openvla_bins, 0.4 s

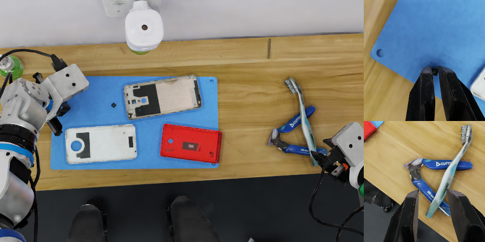R 258 51 795, -47 -35 81, 76 -62 18, 29. L -231 -28 852, 15 3 99, 58 81 -11, 7. Camera 864, 6 -17 -98

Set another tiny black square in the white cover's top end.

128 128 128 128 128 128 95 140 161 107 132 122 113 0
